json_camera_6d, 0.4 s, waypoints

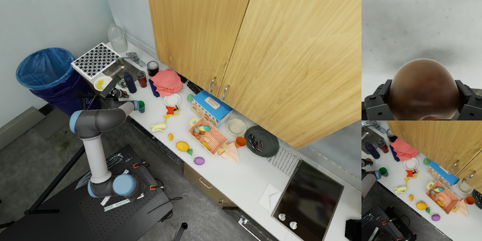R -505 -231 1484, 0 -11 99, -93 -36 -4, 59. Camera 1272, 0 -46 -89
{"arm": {"position": [-0.505, -0.231, 1.484], "rotation": [-0.358, 0.928, 0.098, -0.934, -0.356, -0.040], "gripper": 0.059}}

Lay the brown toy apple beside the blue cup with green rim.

{"arm": {"position": [-0.352, -0.219, 1.451], "rotation": [-0.289, 0.957, 0.018, -0.956, -0.288, -0.045], "gripper": 0.019}}
